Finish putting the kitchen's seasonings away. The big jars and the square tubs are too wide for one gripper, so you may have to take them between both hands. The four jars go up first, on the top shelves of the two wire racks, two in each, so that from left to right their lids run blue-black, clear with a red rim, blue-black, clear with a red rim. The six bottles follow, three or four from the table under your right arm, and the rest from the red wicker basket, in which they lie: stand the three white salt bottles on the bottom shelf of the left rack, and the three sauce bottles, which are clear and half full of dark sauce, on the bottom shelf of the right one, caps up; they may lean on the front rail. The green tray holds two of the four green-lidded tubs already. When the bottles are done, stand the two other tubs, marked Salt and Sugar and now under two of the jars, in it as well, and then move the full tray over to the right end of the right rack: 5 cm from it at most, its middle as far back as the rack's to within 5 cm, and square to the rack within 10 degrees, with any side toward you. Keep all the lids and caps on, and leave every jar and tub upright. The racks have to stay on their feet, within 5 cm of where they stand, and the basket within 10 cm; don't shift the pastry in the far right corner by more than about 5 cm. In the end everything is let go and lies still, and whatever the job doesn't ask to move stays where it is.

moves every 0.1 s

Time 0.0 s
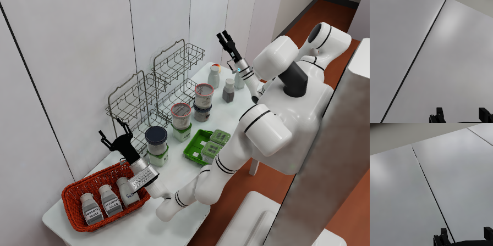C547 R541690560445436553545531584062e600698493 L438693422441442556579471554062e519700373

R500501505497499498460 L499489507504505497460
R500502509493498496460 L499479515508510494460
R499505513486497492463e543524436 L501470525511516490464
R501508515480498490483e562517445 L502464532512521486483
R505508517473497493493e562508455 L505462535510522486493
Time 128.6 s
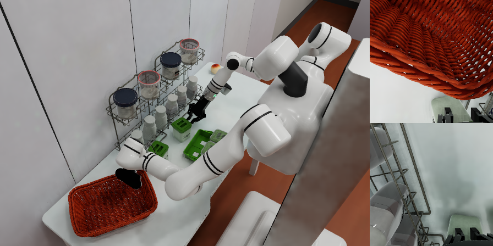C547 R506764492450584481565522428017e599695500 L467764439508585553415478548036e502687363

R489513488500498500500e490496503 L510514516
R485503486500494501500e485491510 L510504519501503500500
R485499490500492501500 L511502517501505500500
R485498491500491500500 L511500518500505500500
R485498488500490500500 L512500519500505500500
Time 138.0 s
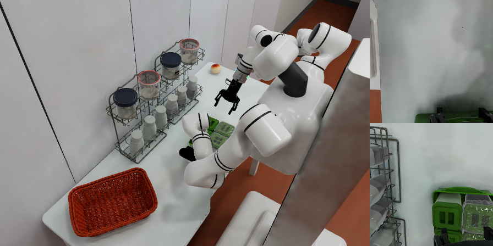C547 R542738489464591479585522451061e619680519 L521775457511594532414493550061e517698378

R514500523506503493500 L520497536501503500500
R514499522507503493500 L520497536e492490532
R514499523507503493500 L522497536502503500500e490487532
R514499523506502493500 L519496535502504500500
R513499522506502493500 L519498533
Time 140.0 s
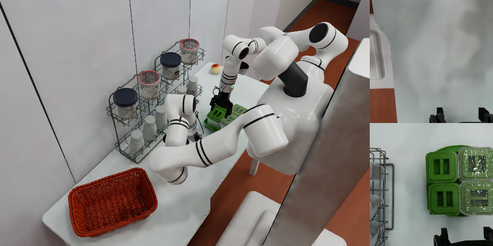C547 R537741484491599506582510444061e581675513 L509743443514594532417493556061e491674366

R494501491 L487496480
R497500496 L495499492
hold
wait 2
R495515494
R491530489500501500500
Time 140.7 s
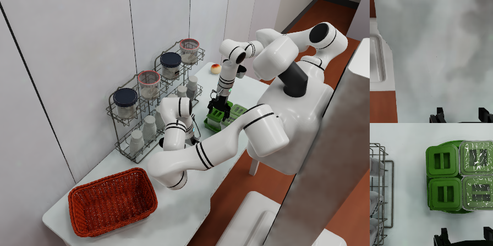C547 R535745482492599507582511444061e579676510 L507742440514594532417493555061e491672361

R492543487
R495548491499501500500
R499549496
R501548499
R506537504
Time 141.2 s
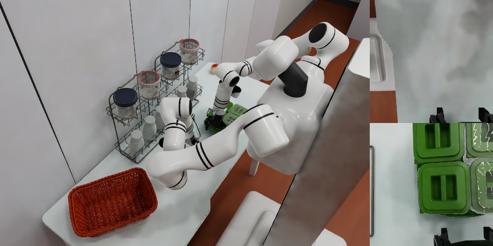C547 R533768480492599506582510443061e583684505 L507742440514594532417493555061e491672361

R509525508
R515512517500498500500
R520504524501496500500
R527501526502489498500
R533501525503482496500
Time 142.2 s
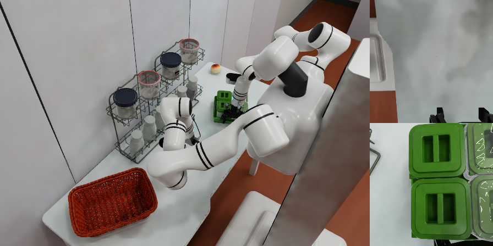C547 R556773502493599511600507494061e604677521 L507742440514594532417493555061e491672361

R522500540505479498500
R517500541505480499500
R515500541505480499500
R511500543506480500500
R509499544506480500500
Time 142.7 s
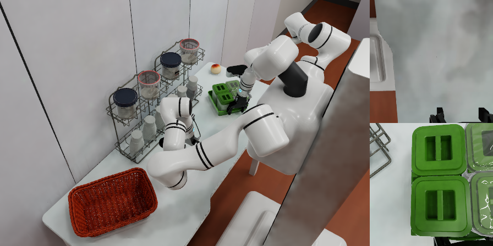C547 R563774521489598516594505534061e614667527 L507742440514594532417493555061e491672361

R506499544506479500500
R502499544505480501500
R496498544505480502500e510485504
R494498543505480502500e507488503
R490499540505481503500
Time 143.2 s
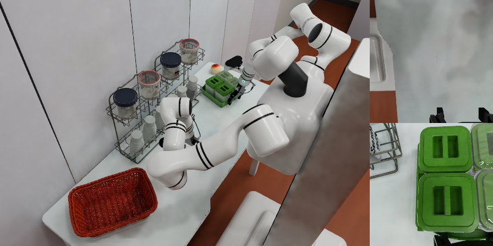C547 R563774542481597518573501568061e617659530 L507742440514594532417493555061e491672361

R487499539504481503500
R480497532503488503500
R477496526502496503500
R475498518
R476499515
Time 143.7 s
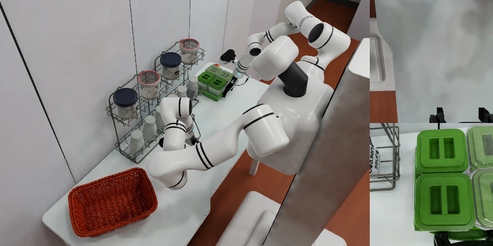C547 R555774556477595519562500579061e612657531 L507742440514594532417493555061e491672361

R475499514e483512496
R476499513e484513495
R495497499
R512494485
R518474488
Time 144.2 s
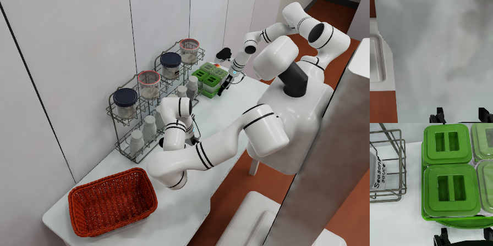C547 R551771555475595518562501578061e611657531 L507742440514594532417493555061e491672361

R516455495
R511441500
R511437500
R509447500
R507459502e515474497
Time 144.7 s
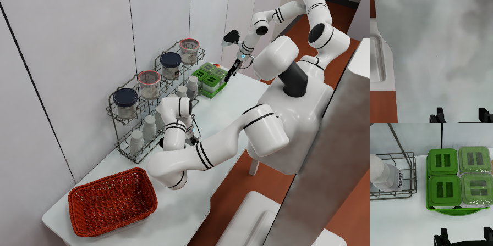C547 R556745552475595518561501579061e620637532 L507742440514594532417493555061e491672361

R505479501e509489498
R504494501
R504501499
hold
hold
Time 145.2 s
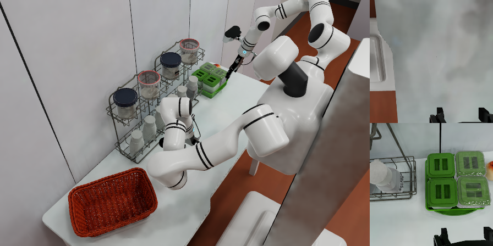C547 R557742553475595519562500579061e622635532 L507742440514594532417493555061e491672361

hold
hold
hold
hold
hold
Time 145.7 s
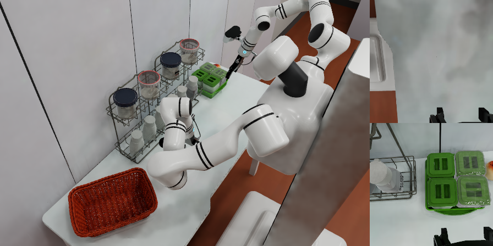C547 R557742552475595519562500579061e622635532 L507742440514594532417493555061e491672361

hold
hold
hold
hold
hold
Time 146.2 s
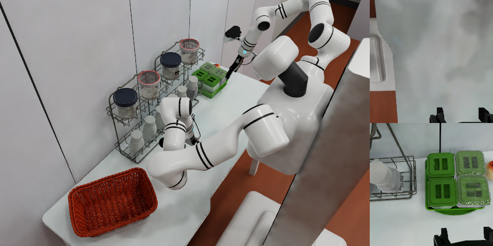C547 R557742552475595519562500579061e622635532 L507742440514594532417493555061e491672361

done
